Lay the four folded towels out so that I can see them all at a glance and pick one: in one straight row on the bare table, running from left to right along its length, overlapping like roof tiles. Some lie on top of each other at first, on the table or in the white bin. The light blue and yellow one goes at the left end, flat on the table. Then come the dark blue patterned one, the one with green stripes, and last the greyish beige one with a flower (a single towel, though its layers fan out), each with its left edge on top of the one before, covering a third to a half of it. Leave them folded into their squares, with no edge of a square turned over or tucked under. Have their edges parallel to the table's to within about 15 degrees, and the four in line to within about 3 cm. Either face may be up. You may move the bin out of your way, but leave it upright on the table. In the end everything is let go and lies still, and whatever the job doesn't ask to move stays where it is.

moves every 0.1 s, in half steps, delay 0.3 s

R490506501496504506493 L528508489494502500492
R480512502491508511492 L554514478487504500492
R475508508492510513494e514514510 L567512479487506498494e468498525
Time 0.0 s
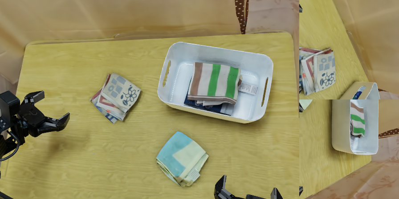C570 R525683250520560577597500475107e488619132 L397679305549558565578504437107e359621190

R475508508492510513490e522516510 L567512480487506500490e460500534
R475510508491508511492 L569516472485508500492
R478508509491508511494 L568514476485508499494
R476508510492510513491e508520518 L567512479487506498491e493520536
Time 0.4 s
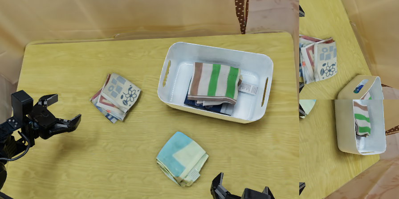C570 R522686249520567572595506468099e488621134 L406682302550564559577498436098e357622192

R476508510492512513492e514520517 L571510479487506498492e496524539
R479510507491508511494 L568512476485508499494
R477510507491508511490 L569510480487506498490
R475510508492510513492 L571512479487506498492
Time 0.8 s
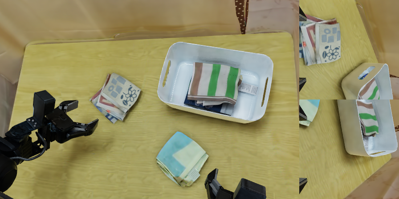C570 R516688250518574565591512461088e488625138 L419686297552570549575492434087e355625198

R476508510494510513494e501518523 L571510479486506496494
R480510509491510511491e509518520 L569510480486506496491e523532539
R480514504489508512492 L570514477487504498492e527532539
R480512509491510511494 L565514479487506500494
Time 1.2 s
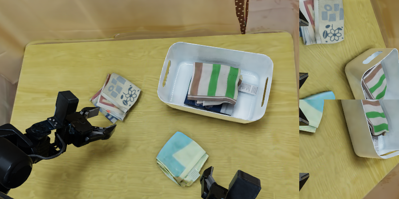C570 R511691250515580558587517454077e485629143 L432689291553575539572484432076e359631205

R480512509491512511490e490516526 L569512478484506497490
R475512508492512513491e509516520 L571512479484506497492
R482514504491508511494 L567512480487504498495
R480514504489508512491 L567512480487504498491
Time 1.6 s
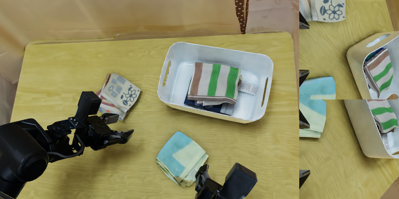C570 R506694251512586551582521446068e483632148 L444693286555578529569477432067e365638212

R481514506489510512492e514514518 L569512478487506498491e539520538
R483514506493510511495e515512514 L565510479487506498494e532518540
R489510504496504506500 L537508490492504501500
R488508502496502506491 L531506492493502498492
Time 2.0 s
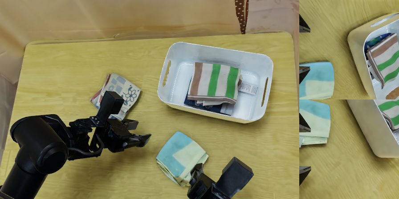C570 R501697252507590543575524439056e484635152 L457696281556581519567469433056e375643216

R489506504496504506491e518506505 L532506490493502498492
R490506503496506506494e528506502 L532506488493502498494e510506524
R492506501495502504500 L529504491494502500500e503504528
R492504501497502503500 L518506496
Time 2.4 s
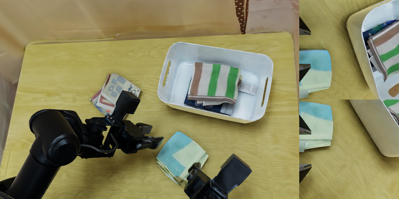C570 R498698252503592539571525435048e485637154 L465698279557581513566465433048e380645221

R494504502e528502497 L516502497497502499500
R494504502497502503500e542502493 L515502493
R497506497 L515502495497502499500e495502523
R497502503499500503500 L515502495e490502528
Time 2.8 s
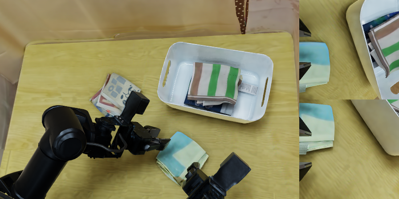C570 R497699252502593537568526432045e489638155 L470699277557582509565462434045e382646225

R496502501 L509504501498502501500
R496502501e542500495 L510502497
Re542500493 L508500498
R499504496 L503500497e494500513
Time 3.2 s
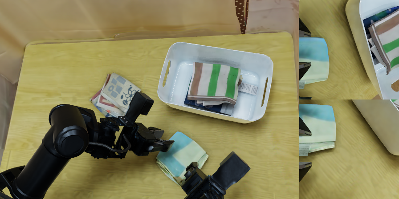C570 R496700252500594535568526431045e494638154 L473699276557582507564461434045e382646228

Le494500513
hold
hold
hold
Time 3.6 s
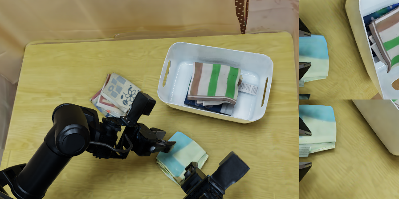C570 R496700252500594535567526431045e498638153 L474699276557582506564460434045e382646229

hold
R497518505 L500520500
R496534508 L500534500
R492534507e532504509 L495540497499500503500
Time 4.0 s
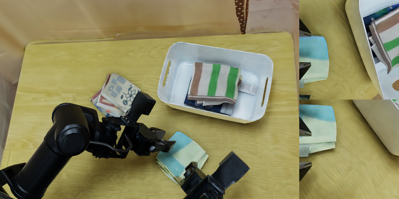C570 R495700252500594535567526431045e498638153 L473700276557582506564460434045e381646230

R491526505e540502506 L497530499e480496521
R496524501 L497526499e478496524
R498518501 L496522499
R500514500 L499516498
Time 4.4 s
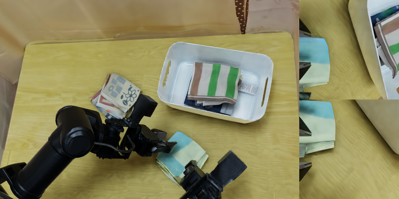C570 R495706254500594535567526430045e501638154 L474705276558581506564460434045e379646231

R498512501e529500505 L500514500
R498512501e533500506 L498514501
R499514498 L496514501e488496516
R498512501 L496512501e487496519
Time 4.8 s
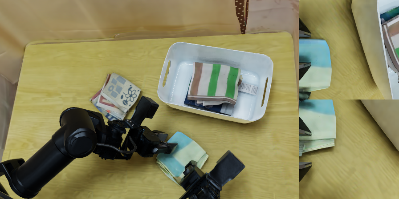C570 R494709254500594535567526431045e504639155 L474709275558582506564460434045e377646234

R498508501 L498510501
R500504500498500501460 L500506500500500500460
R500502500498500501460e514500504 L500502500500498500460
R501502497498500501468e513500502 L496504501501498502469
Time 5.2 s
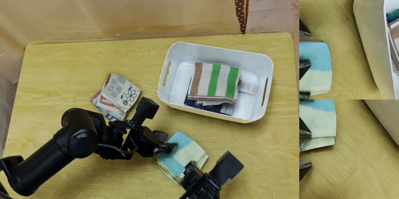C570 R494712254500594535567526431045e508638155 L473712276557582506564460434045e376645236

R503506495497500499488 L495504497499500503487
R501504497500500500490 L496506493499500503491
R501502497500500500490 L496506495499500503491
R501502497500502500490 L496504495498500501491
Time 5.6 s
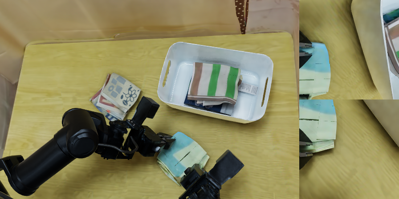C570 R494712254499594535567526431012e509639156 L474711276558581507564460434010e376645236

L496504495
L496504495
L496504495
L496504495
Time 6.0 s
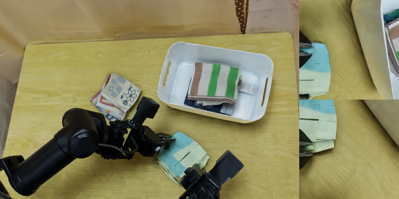C570 R494712254500594535567526431012e509639156 L474711276557582507564460435010e376645236

L496504495
L496504495
L496504495
L496504495
R496472501 L497472490
R490442503 L498442486
R469430516503494501490 L480430492500496500491
R450436520504490505491 L458434495502490499491
R435462521505484509492 L437464499503484501491e446480463
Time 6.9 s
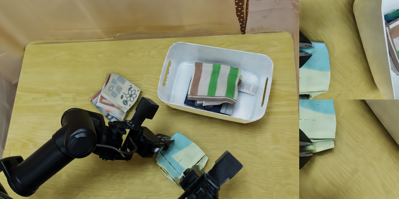C570 R493709253500594534567525431011e508639156 L473708275556582506565461435010e375645235

R433484520505482509492e516508522 L430488497503480501491e435474462
R434496517505480509492e521508525 L424502499501480504491
R437498514505478509492 L427500494501480502491
R437498514505480509492 L425498497501478502491
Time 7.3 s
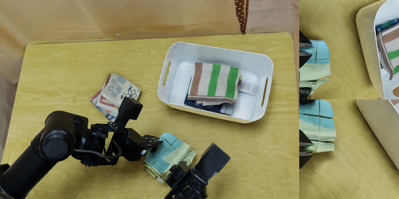C570 R483699256494593535572529437010e507640158 L464698273555583511570461440010e369643228

R435498515505482509492 L423500495501480504491
R434498517505480509492 L423500497503480503491
R436498516505480509492e510512539 L424498499503480503491
R438496516504480507492e513510540 L425500495501480504491
